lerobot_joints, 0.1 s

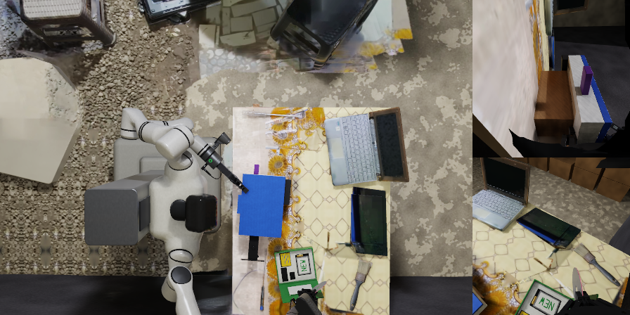R joints 70 23 -158 -79 -41 -54 146, 458 -302 231, 49 25 -84, 58 -81 9, 1. L joints 51 -109 124 102 46 52 -131, 217 46 80, 73 -68 0, 0 0 100, 35. Camera 201 215 1998, -1 -3 -100, 100 0 -1
{"right_j1.pos": 70.1, "right_j2.pos": 23.0, "right_j3.pos": -157.7, "right_j4.pos": -78.8, "right_j5.pos": -40.8, "right_j6.pos": -53.6, "right_j7.pos": 146.3, "right_grip.pos": 2, "left_j1.pos": 50.6, "left_j2.pos": -108.8, "left_j3.pos": 124.1, "left_j4.pos": 101.6, "left_j5.pos": 46.4, "left_j6.pos": 52.3, "left_j7.pos": -131.2, "left_grip.pos": 56}

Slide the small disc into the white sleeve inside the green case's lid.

{"right_j1.pos": 76.3, "right_j2.pos": 26.6, "right_j3.pos": -160.3, "right_j4.pos": -71.5, "right_j5.pos": -43.1, "right_j6.pos": -63.0, "right_j7.pos": 154.8, "right_grip.pos": 0, "left_j1.pos": 50.6, "left_j2.pos": -108.8, "left_j3.pos": 124.1, "left_j4.pos": 101.6, "left_j5.pos": 46.4, "left_j6.pos": 52.3, "left_j7.pos": -131.2, "left_grip.pos": 35}
